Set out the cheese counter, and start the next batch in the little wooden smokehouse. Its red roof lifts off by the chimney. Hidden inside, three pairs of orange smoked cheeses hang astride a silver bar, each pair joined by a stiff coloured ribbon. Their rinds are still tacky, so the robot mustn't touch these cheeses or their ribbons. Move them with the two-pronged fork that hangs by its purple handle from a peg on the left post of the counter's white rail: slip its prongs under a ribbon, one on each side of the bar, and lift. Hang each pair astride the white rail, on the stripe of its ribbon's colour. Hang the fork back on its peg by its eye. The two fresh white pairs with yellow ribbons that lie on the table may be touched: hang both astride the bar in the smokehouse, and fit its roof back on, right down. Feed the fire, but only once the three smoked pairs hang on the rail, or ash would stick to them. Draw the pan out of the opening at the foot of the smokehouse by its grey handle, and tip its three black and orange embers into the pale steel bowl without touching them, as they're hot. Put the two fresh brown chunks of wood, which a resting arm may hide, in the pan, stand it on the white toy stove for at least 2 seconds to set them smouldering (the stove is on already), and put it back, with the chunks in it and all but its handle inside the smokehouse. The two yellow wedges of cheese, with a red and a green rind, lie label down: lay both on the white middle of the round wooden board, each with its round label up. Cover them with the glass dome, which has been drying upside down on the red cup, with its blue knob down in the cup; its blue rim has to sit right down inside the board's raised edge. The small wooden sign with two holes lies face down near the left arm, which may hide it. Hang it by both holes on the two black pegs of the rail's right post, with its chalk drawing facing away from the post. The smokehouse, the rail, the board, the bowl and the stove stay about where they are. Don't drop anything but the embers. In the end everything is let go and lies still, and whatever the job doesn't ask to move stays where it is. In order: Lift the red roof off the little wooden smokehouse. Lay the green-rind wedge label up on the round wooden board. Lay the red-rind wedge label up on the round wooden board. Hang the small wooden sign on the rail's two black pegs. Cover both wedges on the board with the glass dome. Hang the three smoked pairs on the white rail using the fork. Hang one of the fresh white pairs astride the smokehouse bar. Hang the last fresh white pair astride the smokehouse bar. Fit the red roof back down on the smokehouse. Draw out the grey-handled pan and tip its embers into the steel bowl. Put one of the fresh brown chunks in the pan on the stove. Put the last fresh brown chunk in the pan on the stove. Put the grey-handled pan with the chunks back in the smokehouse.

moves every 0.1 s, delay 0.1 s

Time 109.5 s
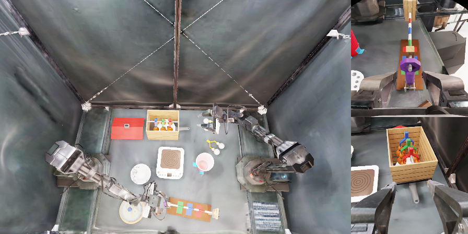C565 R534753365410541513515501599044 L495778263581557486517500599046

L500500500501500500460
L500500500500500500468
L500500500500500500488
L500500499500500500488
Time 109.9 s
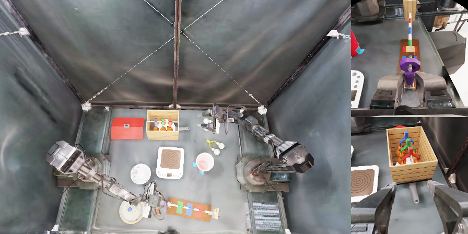C565 R534753365410541513515501599044 L495778263581557486517500599013

L500500500500500500488
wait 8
L500497499
L499495498
L494495499
L488494500
L484495501
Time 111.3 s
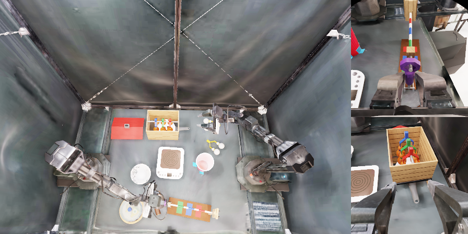C565 R534753365410541513515501599044 L494777263581557487516500599013

L480497501
L474492508501499501490
L469486514500497503490
L470485517499495503490
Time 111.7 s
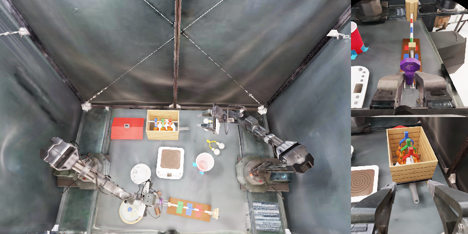C565 R534753365410541513515501599044 L488774266581557488515499599013

L474490524497491506490
L477495531497488508490
L482498531497488508490
L485498535496488509490
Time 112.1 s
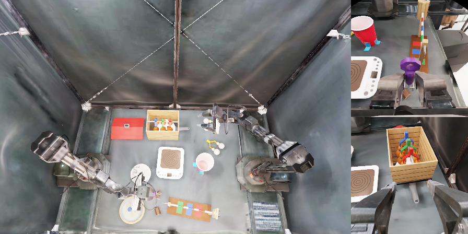C565 R534753365410541513515501599044 L481768274579561495506501600013

L486497538496489509490
L488496536496490508490
L489494535496492507490
L490492535495493507490
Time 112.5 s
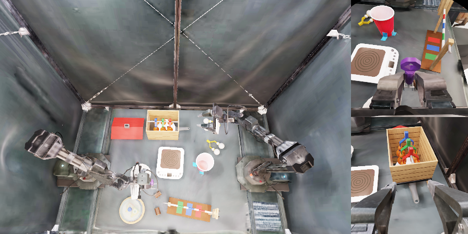C565 R534753365410541513515501599044 L476766287573569502494504600013

L491489536495493507490
L493486537494494506490
L494485536494495506490
L496484535494495506490
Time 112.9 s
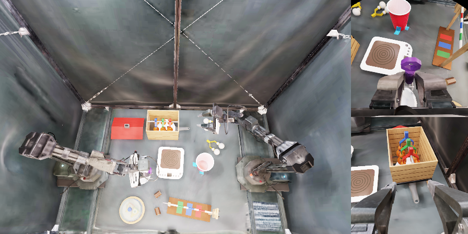C565 R534753365410541513515501599044 L473763300566575504487507599014

L497484534494496505490
L496483535494497505490
L497483535494497505490
L498483536494497505490
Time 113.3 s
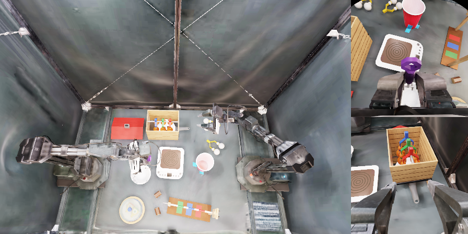C565 R534753365410541513515501599044 L471757313560580502483511598014

L498484535494497505490
L498485534495498505490
L498486536496498504490
L499486536496499503490
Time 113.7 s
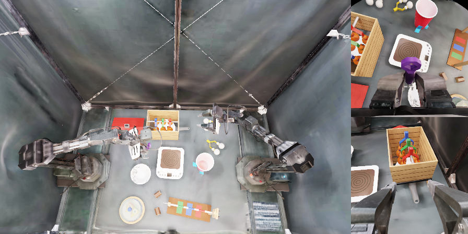C565 R534753365410541513515501599044 L470751326555584500479514597014

L499487536496499503490
L500487537497500501490
L501487537
L501487537499501499490
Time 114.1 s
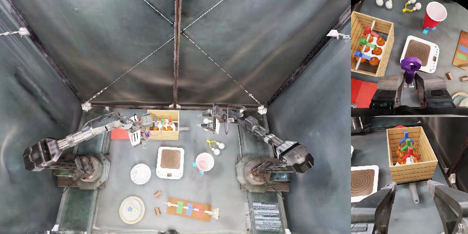C565 R534753365410541513515501599044 L468747338552585498479515596014

L502487538501502496490
L502488539502504494490
L503490536502504493490
L504491537504504490490
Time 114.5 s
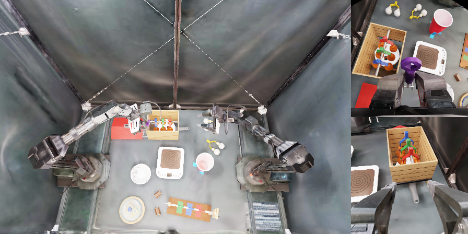C565 R534753365410541513515501599044 L468742353555583498483514598014

L506492538506506487490
L505494530505504489490
L505495527505503489490
L506496524505504489490
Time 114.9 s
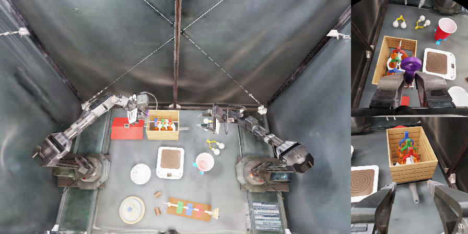C565 R534753365410541513515501599044 L468740365565576500491508599014

L506498523504504490490
L504500520502502492490
L504504512501501494490
L504506507500500496490
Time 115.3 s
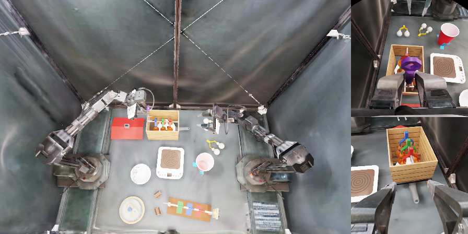C565 R534753365410541513515501599044 L469739372572570501497503600014

L504510503
L503512502
L502513502499500498490
L501512502
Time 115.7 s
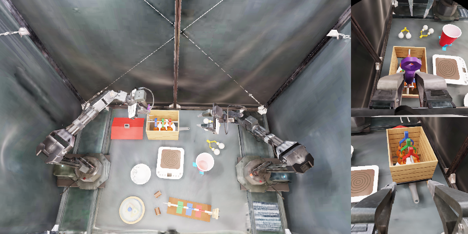C565 R534753365410541513515501599044 L470741374573568501497501600014

L501512502
L501509501
L502506500
L501505500
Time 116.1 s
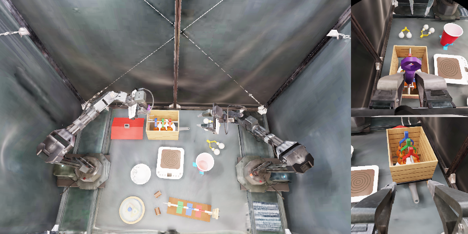C565 R534753365410541513515501599044 L470743375574568501497501600014

L501504500
L501504500
L502504499
L501504499
L501502500
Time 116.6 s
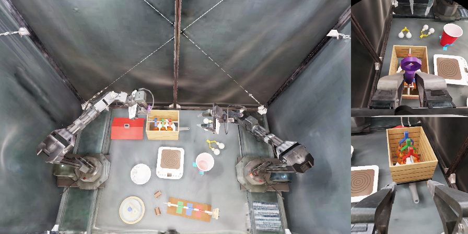C565 R534753365410541513515501599044 L470744375574567501497502600014

hold
hold
hold
L498505500
L496509499
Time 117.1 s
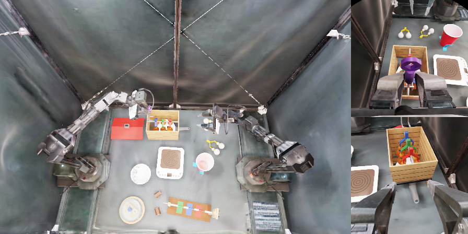C565 R534753365410541513515501599044 L470744374574567501497502600014

L496507500
L497503500
L499507499
L500514499
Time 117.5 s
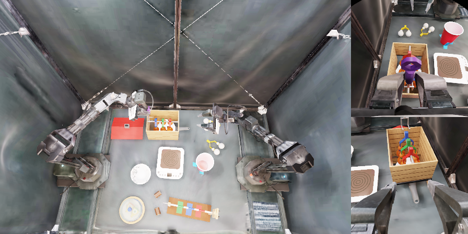C565 R534753365410541513515501599044 L469747374574567500497503600014

L500519500
L500521500
L500522500
L500522499
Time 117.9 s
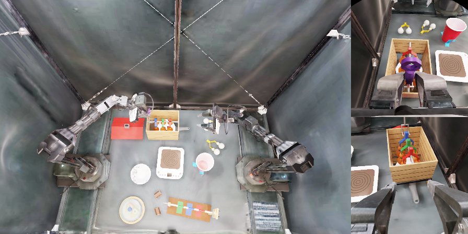C565 R534753365410541513515501599044 L469754375574567501497502600014

L500515499
L505506499
L510501499
L513499499
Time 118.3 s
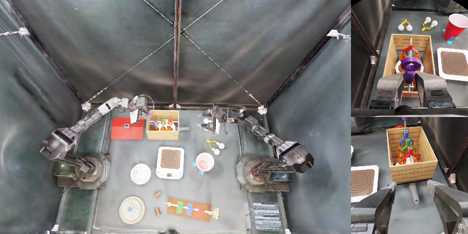C565 R534753365410541513515501599044 L469759375574567501496502600014

L511497497
L511495498
L512495499
L513494499
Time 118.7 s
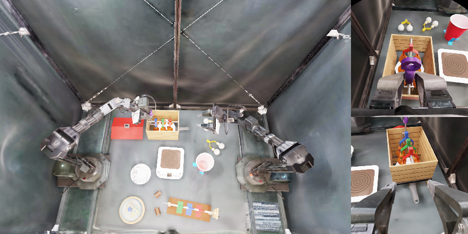C565 R534753365410541513515501599044 L471759375574567501496503600014

L513494498
L512494498
L509495498
L506495499
